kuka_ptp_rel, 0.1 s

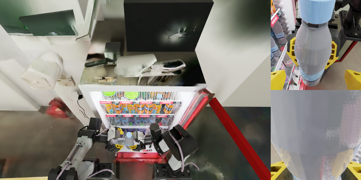R joints 28 97 9 56 -60 -29, 155 19 517, -4 96 -26, 100 4 0, 54. L joints -5 59 27 -43 64 68, 149 70 582, 4 -90 -43, -99 -9 10, 74. Camera -99 -22 1448, 57 1 -82, 1 -100 -1

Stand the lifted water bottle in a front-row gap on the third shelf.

R: PTP_REL {A1 0.02, A2 -0.07, A3 0.00, A4 -0.01, A5 0.03, A6 0.02}
R: GRIP(13.3)
L: PTP_REL {A1 -0.66, A2 -3.71, A3 1.04, A4 -0.55, A5 -2.36, A6 -6.50}
L: GRIP(73.7)
